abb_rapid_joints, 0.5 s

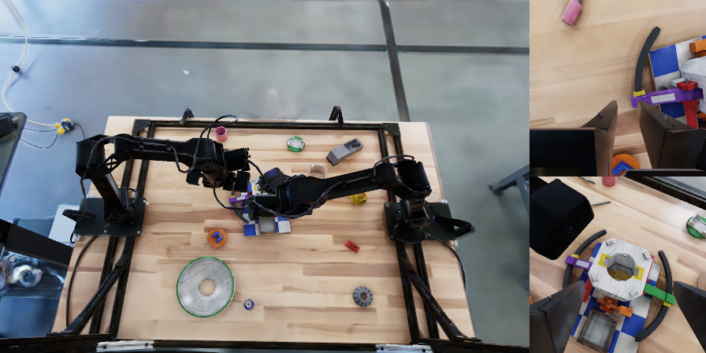R joints 8 114 96 -57 36 63, 44 -16 155, 55 27 -79, 47 -88 3, 79. L joints 14 100 70 -54 -5 -67, 86 138 90, 10 -7 -99, -17 -98 5, 18. Camera -314 6 1024, 42 0 -91, 1 -100 1
T_ROB_R: MoveAbsJ [7.8,114.2,95.9,-56.7,35.6,63.5], vmax, fine, tool0;
T_ROB_R: g_MoveTo 78.6;
T_ROB_L: MoveAbsJ [13.8,100.1,70.4,-54.4,-5.1,-67.2], vmax, fine, tool0;
T_ROB_L: g_MoveTo 18.3;

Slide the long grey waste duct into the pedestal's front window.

T_ROB_R: MoveAbsJ [5.9,113.0,93.1,-59.3,36.6,71.2], vmax, fine, tool0;
T_ROB_R: g_MoveTo 79.8;
T_ROB_L: MoveAbsJ [9.5,92.0,61.9,-48.7,-10.3,-66.9], vmax, fine, tool0;
T_ROB_L: g_MoveTo 18.0;
